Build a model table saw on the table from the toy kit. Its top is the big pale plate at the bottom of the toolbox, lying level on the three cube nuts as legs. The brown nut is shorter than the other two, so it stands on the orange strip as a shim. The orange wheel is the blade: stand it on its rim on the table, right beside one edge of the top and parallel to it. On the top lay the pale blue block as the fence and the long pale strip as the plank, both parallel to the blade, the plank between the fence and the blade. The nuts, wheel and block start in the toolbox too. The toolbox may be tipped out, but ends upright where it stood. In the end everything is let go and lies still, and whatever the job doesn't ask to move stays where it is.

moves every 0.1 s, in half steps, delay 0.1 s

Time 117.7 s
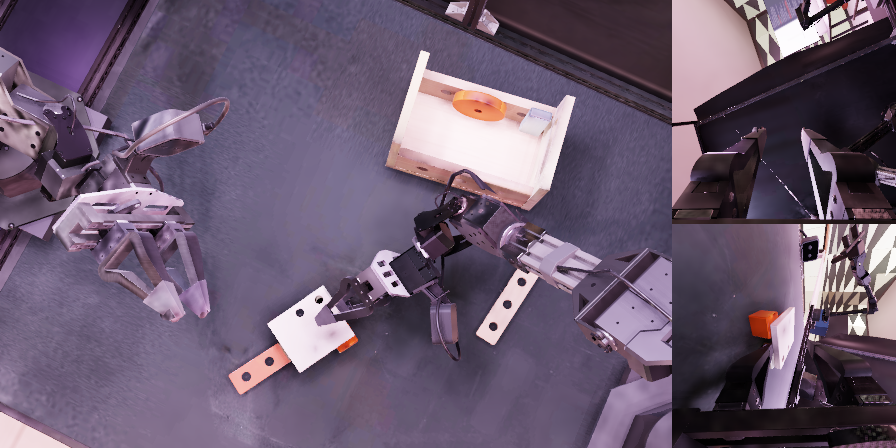C579 R497792273424539448468408478049 L470695266567482428541590515033

R494504505501500502505
R494502505
R505496506
R518492509
R520490510500500500500
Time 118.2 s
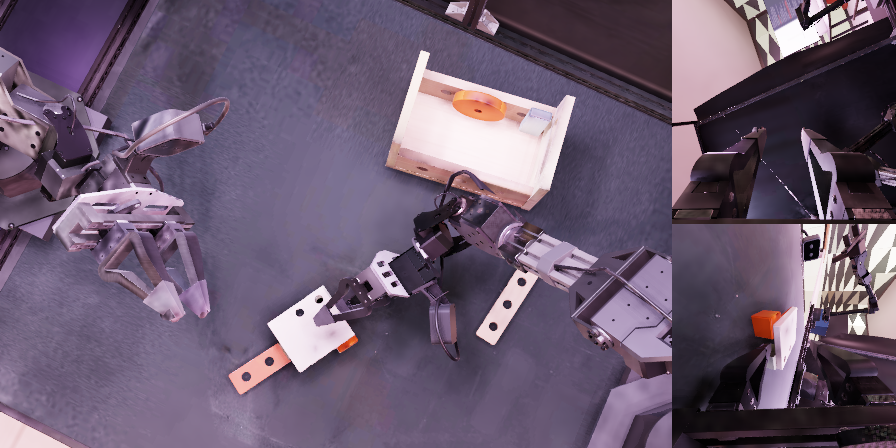C579 R497793273424538447468408479055 L470695266567482428541590515033

R525486517
R527482520
R522484519
R512458512
R505432506
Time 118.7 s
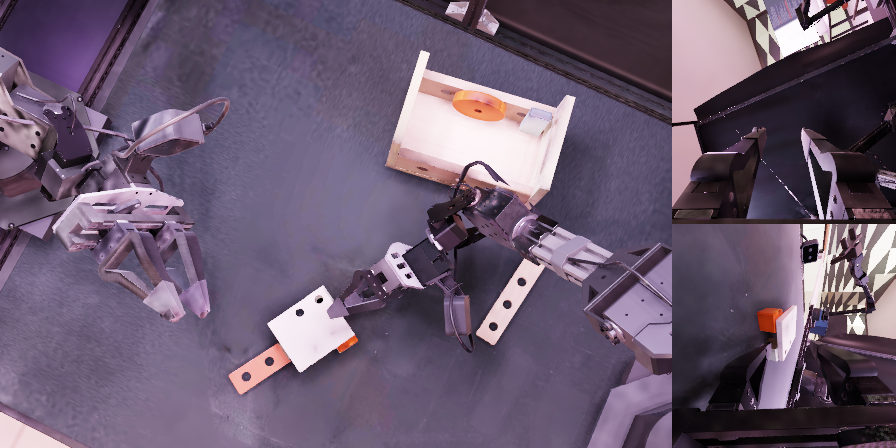C579 R501791276424538447468408479055 L470695266567482428541590515033

R538412506511488499500
R576410507518476496500
R599406518524472495500
R604408524527472496500
R605412517526470494490
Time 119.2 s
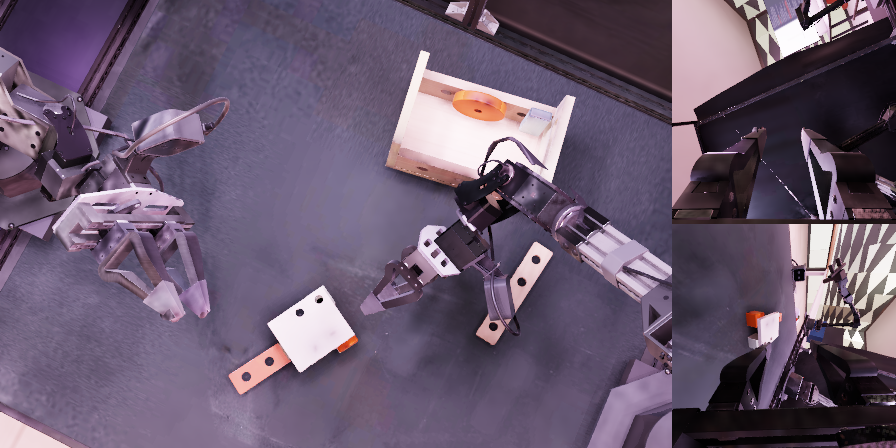C579 R513773277432545442470411466055 L470695266567482428541590515033

R605414513523470494490
R569444510515480495494
R533474509507492497500
R508492507
R502494508
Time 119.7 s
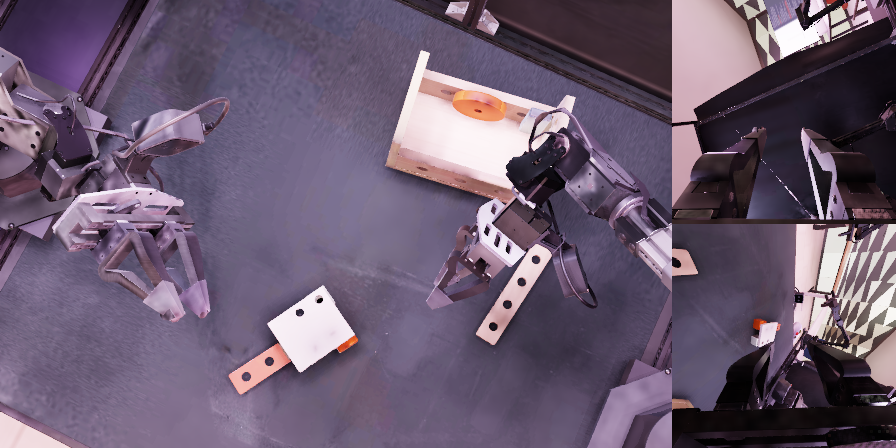C579 R529761278443554438473416452046 L470695266567482428541590515033

R500494509
R500494509
R499496507
R500496504
R502498504
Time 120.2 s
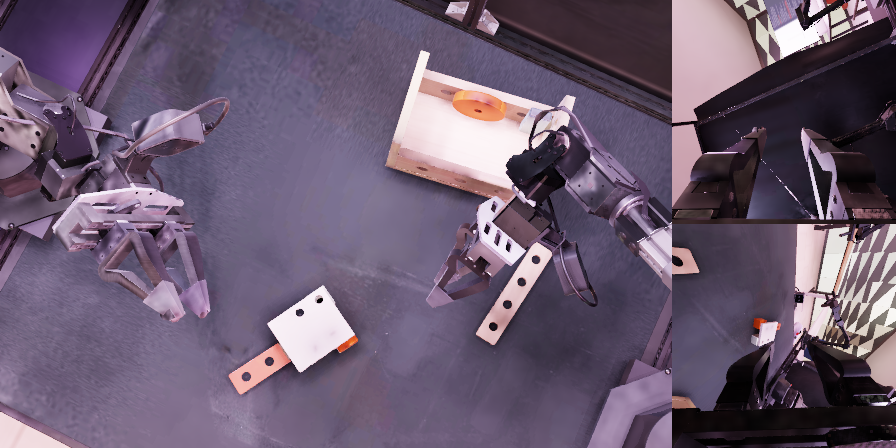C579 R529761278444555438473417451046 L470695266567482428541590515033

R501500502
R501500502
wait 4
R501504497502498499500
R507516492506494495500
R516534482513486490500
R525552473522478485500
R535568462528468480500
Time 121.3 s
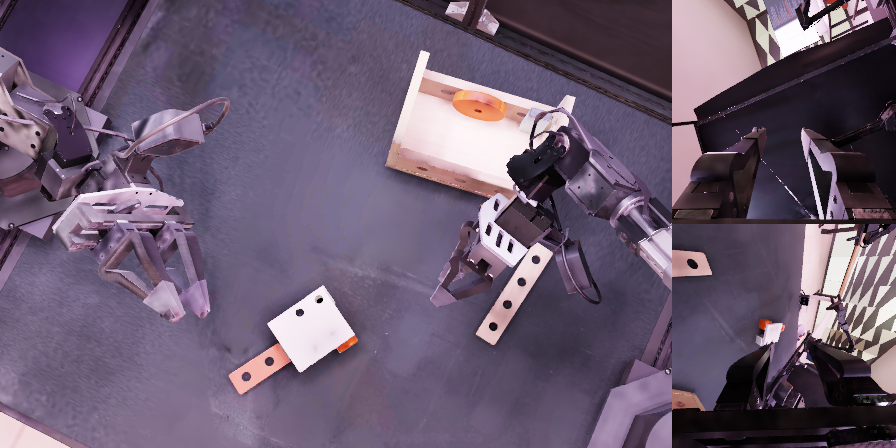C579 R531763278448560439472421445046 L470695266567482428541590515033

R547580458535460475500
R561586461540454473500
R572586469545446473500
R578584479547438474500
R582576491550430475500
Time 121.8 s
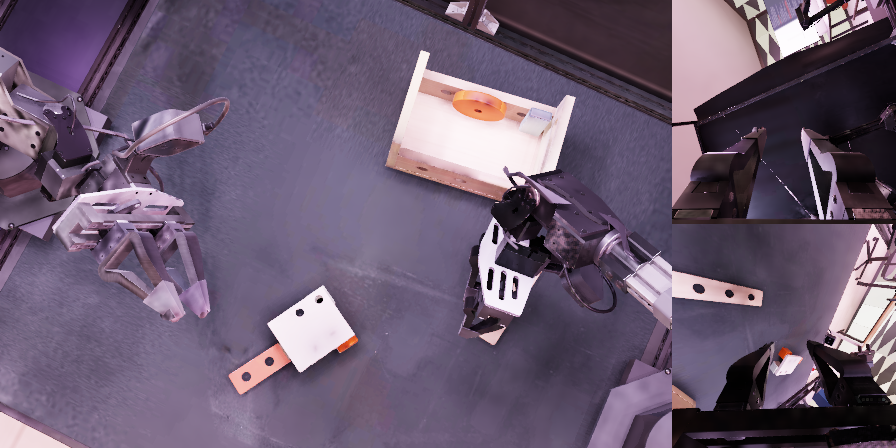C579 R542779272479584450481446418046 L470695266567482428541590515033

R580566502551424476500
R575558514549420477500
R566548522548416480500
R553536528544414482500
R541526532539414484500
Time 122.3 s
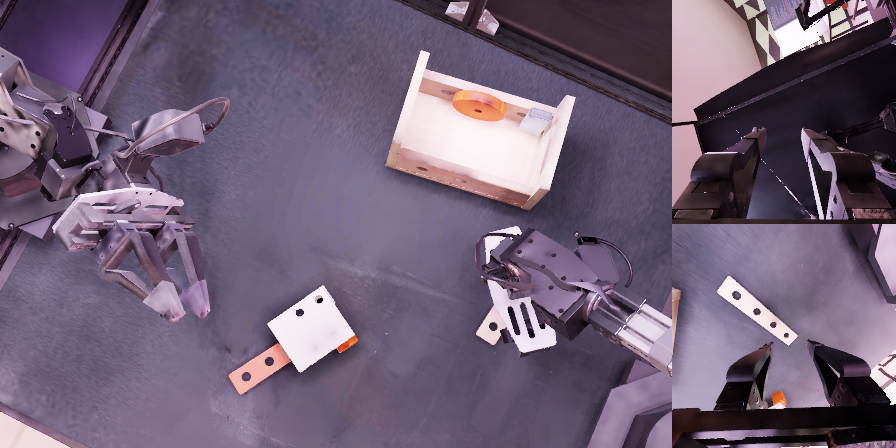C579 R556791276513598485526482405046 L470695266567482428541590515033

R529520533535418486500
R518514529531424486500
R508510523525430488500
R503508516519440489500
R503506512515454491500
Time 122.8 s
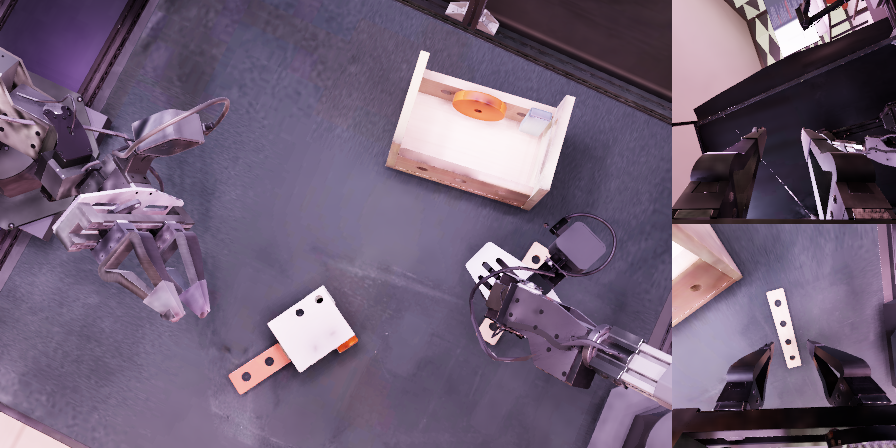C579 R559793282520596519571499430046 L470695266567482428541590515033

R503506505509468491500
R504506500504480494500
R505508496500486496500
R506508495498490496500
R506508495500492496500
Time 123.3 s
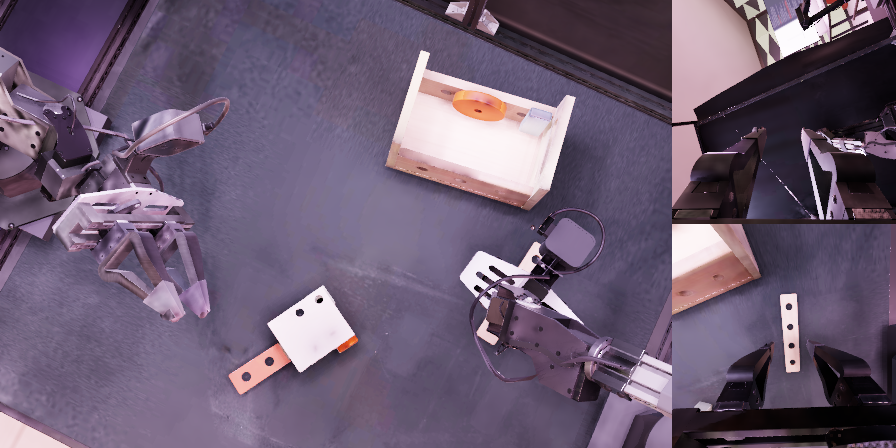C579 R559793284518594528581502441046 L470695266567482428541590515033

R508510494499492494500
R505506496498494496500
R503506497
R502504499
R504504498
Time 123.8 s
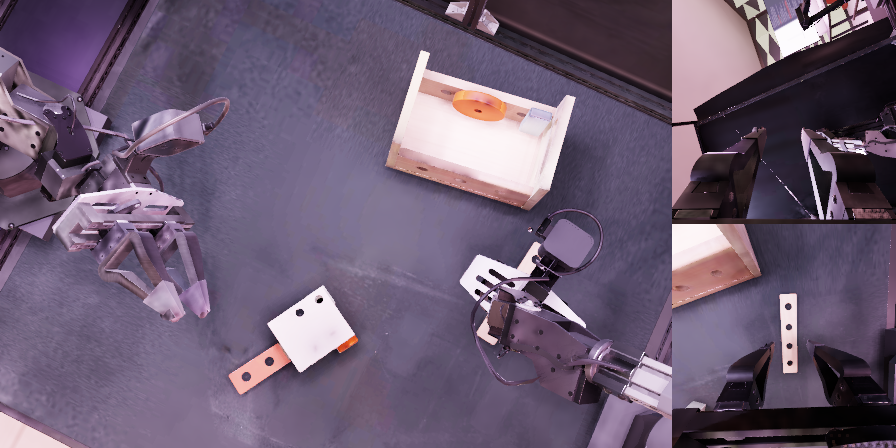C579 R559793284519594528583500444046 L470695266567482428541590515033

hold
hold
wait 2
R500512500
R502524499
R500530500
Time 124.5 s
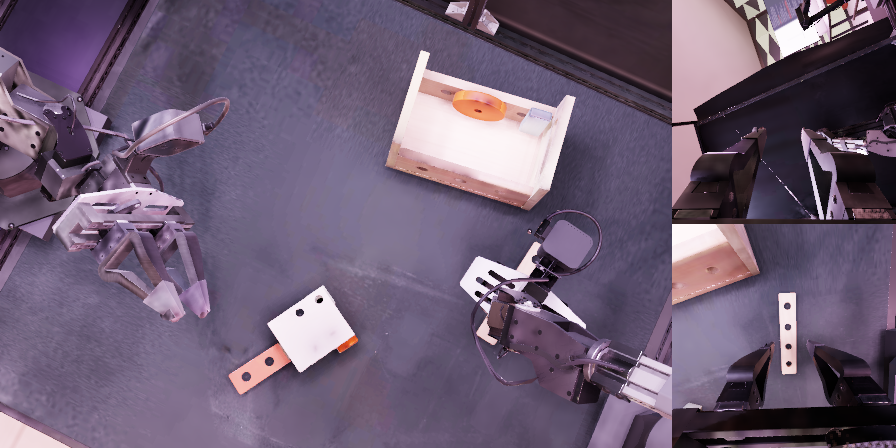C579 R560795283519594528583499444046 L470695266567482428541590515033

R502532499
R501532502
R503528501
R502522499
R503516501
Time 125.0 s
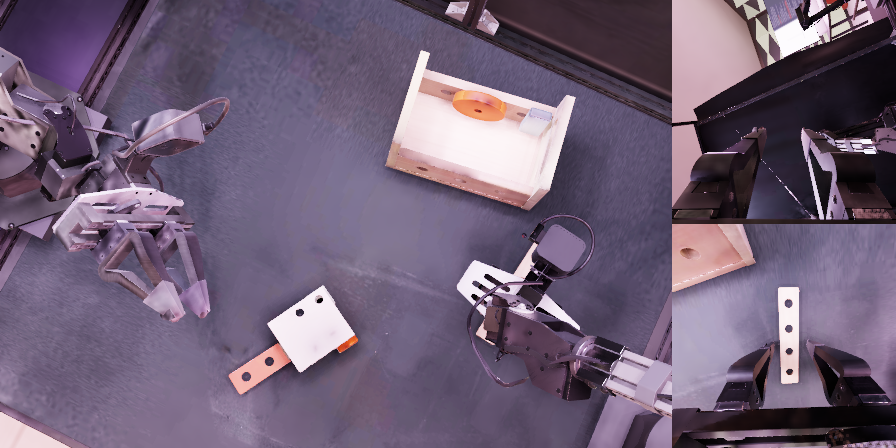C579 R560802283519594528583499445046 L470695266567482428541590515033

R501510502
R503506501
R502504499
R502504499
R502504499
R502504499
R502504499
R502504499
hold
R500502500
R502502499499504498471
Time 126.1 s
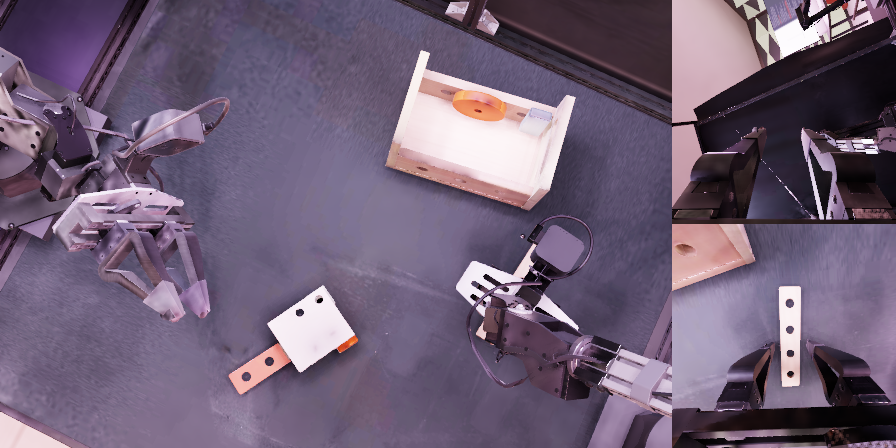C579 R560803283519594528584500445046 L470695266567482428541590515033

R502502499499504498471
R504502498499504498483
R504502498500502500490
R502502499500502500490
R502502499500502500490
R497468503
R490434507502504504490
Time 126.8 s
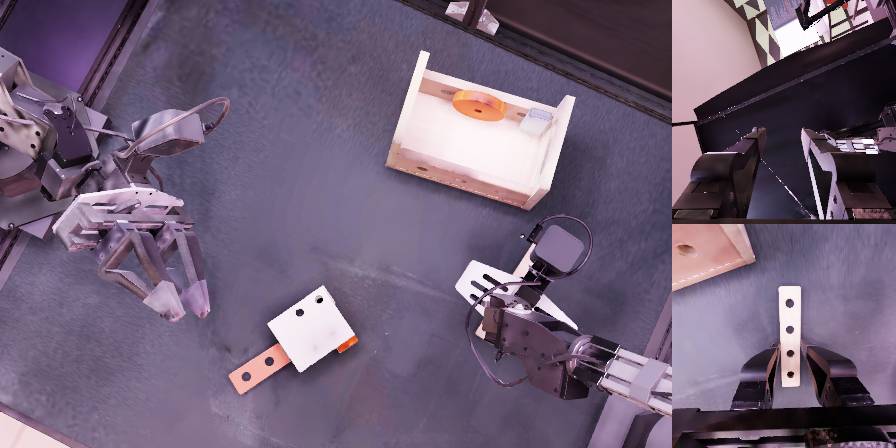C579 R560803283519594528583499445027 L470695266567482428541590515033

R502426495502496504490
R515436480502488504490
R529450467501482502490
R538458458500480500490
R548442447500474500490
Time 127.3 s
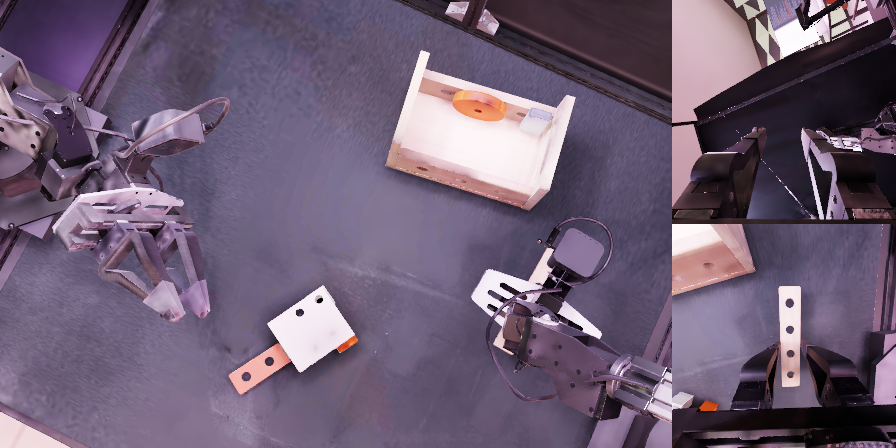C579 R563791279517594529587500451027 L470695266567482428541590515033

R558424435500468500490
R541446455500478500490
R518476481500490500490
R505496496
hold
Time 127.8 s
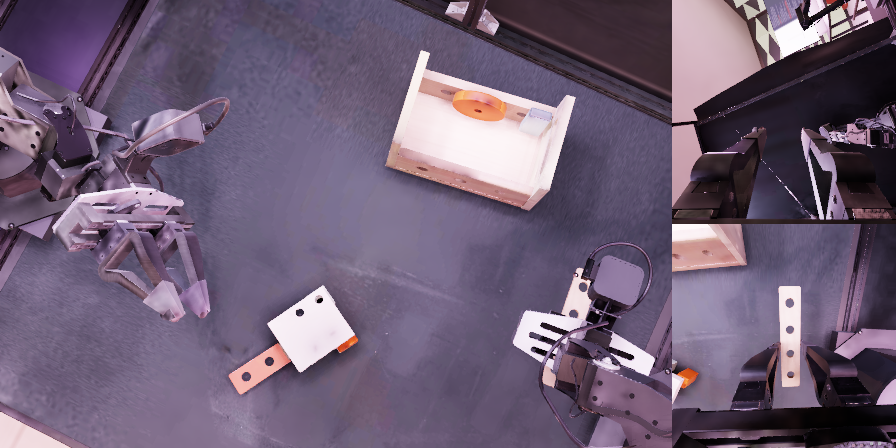C579 R571780270512594531594499465027 L470695266567482428541590515033

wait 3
R496498502498496501490
R492498502497492499490
R486496502497490499490
R481494502495488498490
R471492505493484499490
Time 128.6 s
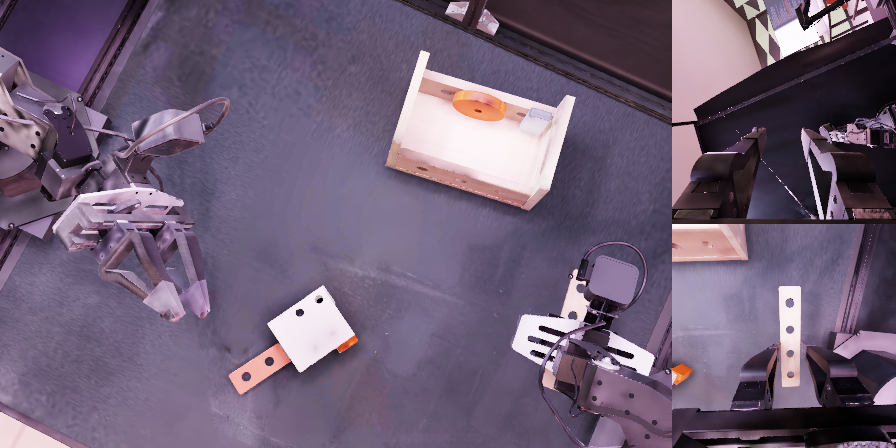C579 R571781269512595530595497470027 L470695266567482428541590515033

R468490506493480499490
R465490505493478499490
R459490506490474498490
R456490505490472498490
R452490507488470499490
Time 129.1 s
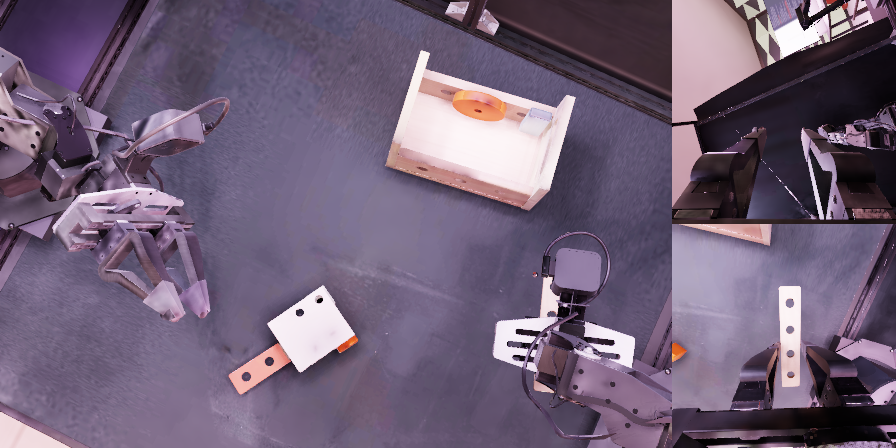C579 R565780269511596526599492490027 L470695266567482428541590515033

R450490506488466499490
R446490507489464501490
R444490508487462501490
R440490508487460501490
R438490509488460503490
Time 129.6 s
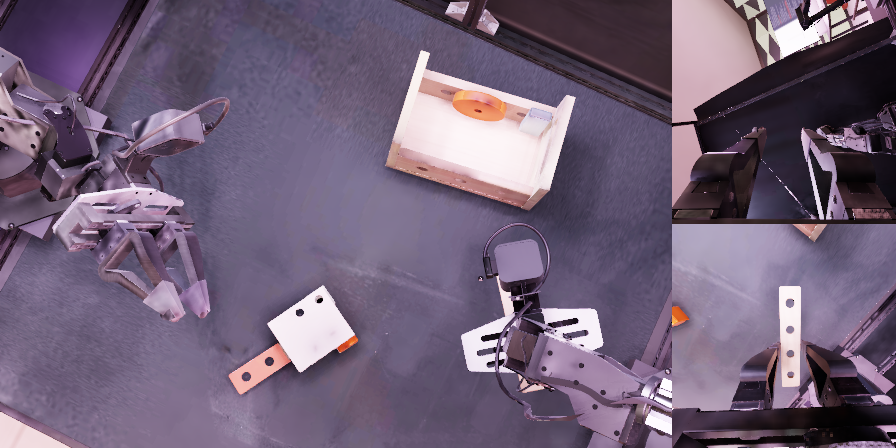C579 R555780269508598519597488521027 L470695266567482428541590515033

R435490508488458503490
R434490509487456506490
R432492510487454506490
R430492511488454508490
R428492511489452510490
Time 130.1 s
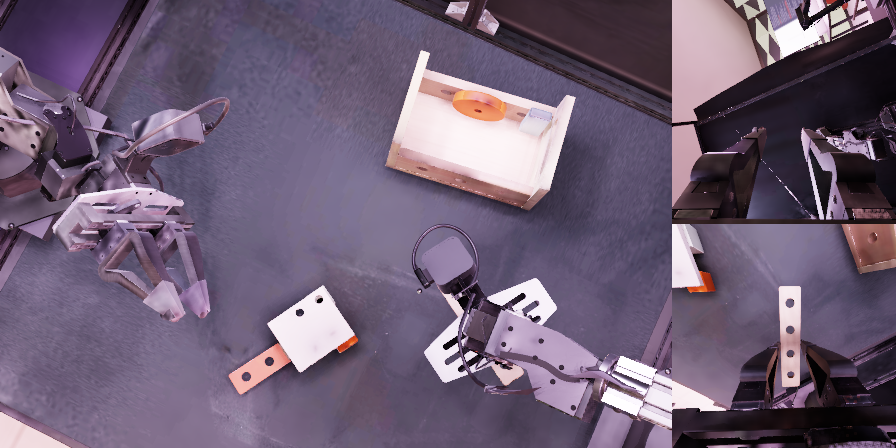C579 R543779270503599510582492557027 L470695266567482428541590515033

R427492510490452511490
R426492512492452510490
R425494510492452512490
R425492510492452515490
R425492510492452515490
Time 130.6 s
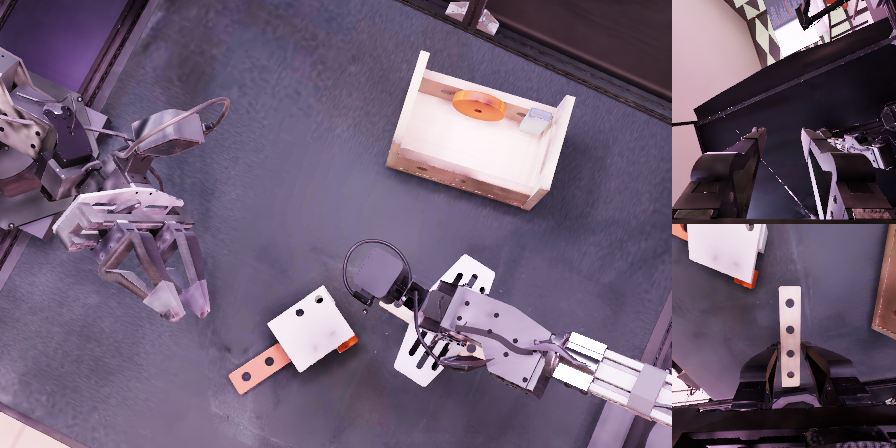C579 R529781270497600502551500586027 L470695266567482428541590515033

R426492512494454516490
R427494514495454518490
R428494511495454518490
R429494513496456520490
R433492511496458520490
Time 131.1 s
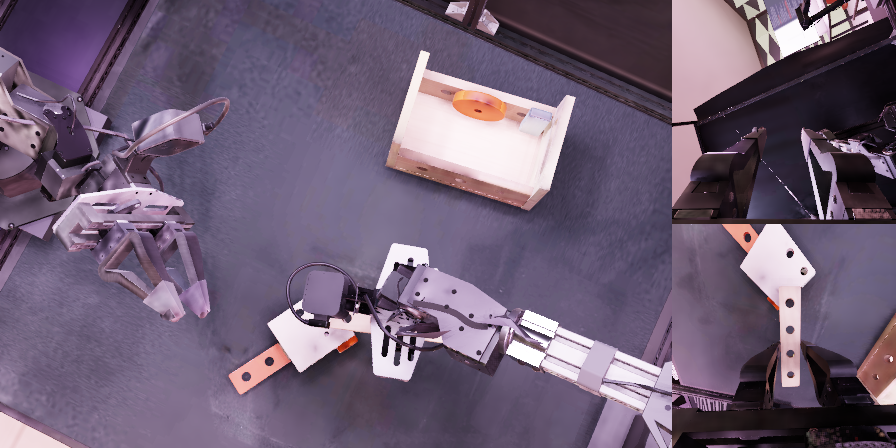C579 R516783271490599493512508599027 L470695266567482428541590515033

R433490511497460521490
R435490512499462521490
R438490513499464521490
R440490513499466521490
R444490513500468520490
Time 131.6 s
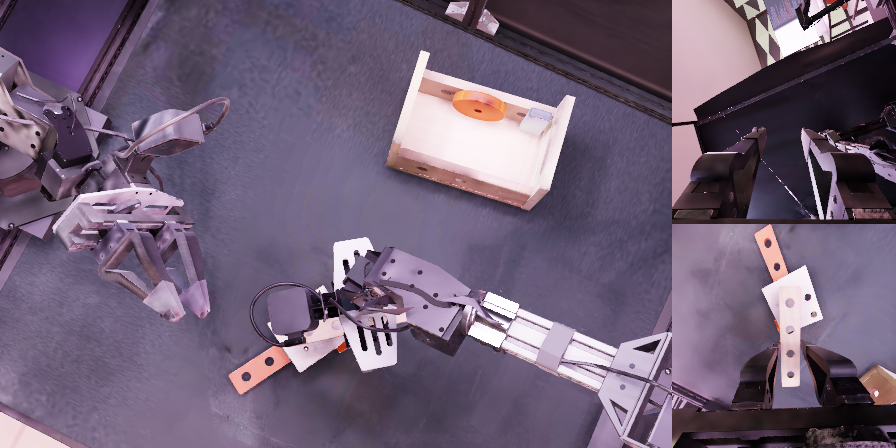C579 R504785272484598486477510597027 L470695266567482428541590515033

R448488511500470520490
R452488511500472520490
R454486510500476520490
R457484511501480517490
R461482511501484517490
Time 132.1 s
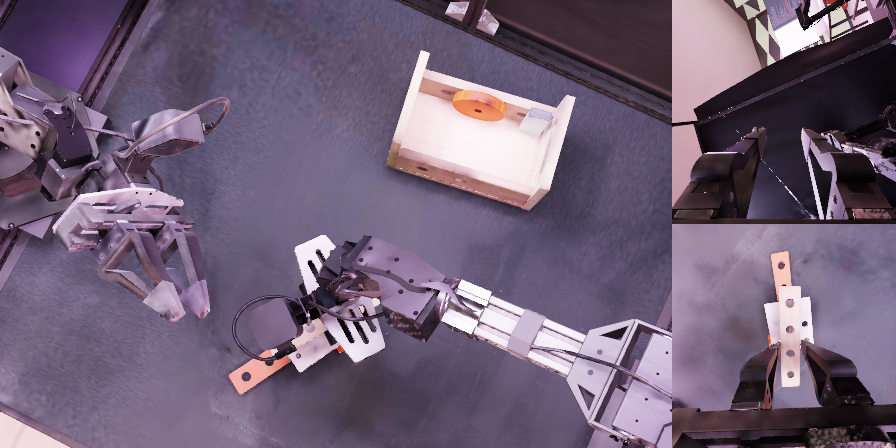C579 R496787273479596481452507588027 L470695266567482428541590515033

R466482512500486515490
R472482511501490513490
R476478511501494513490
R480476509501496511490
R483476510500500509490
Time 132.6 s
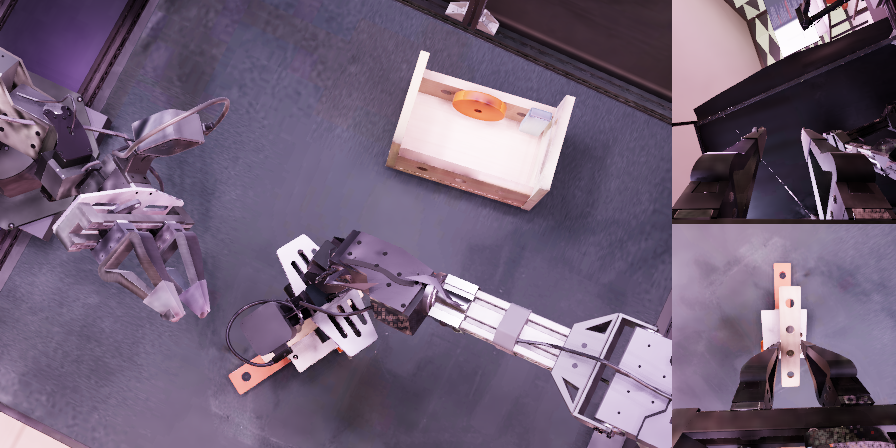C579 R492788273477595479442504582027 L470695266567482428541590515033

R485476509502502508490
R488476508502502508490
R488476508502502508490
R489478510501504506490
R490476507501502506490
R490478507501502506490
R494482505501502506490
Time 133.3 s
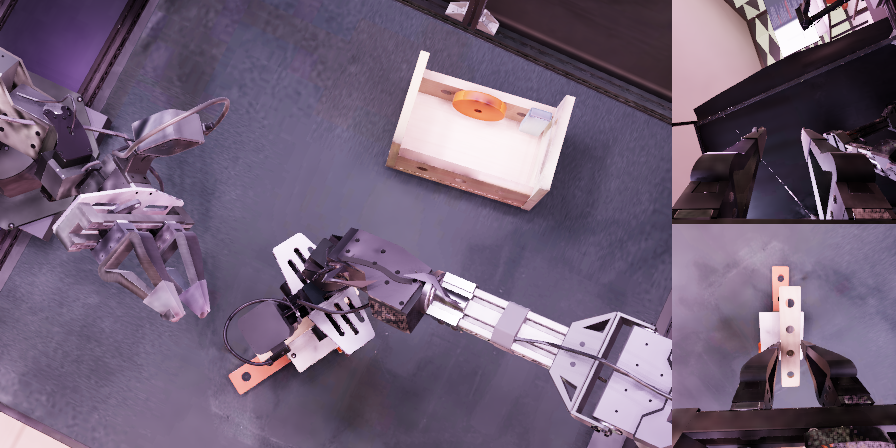C579 R491788274475595479442503581027 L470695266567482428541590515033

R494482505
R497488503
R498496501
hold
hold
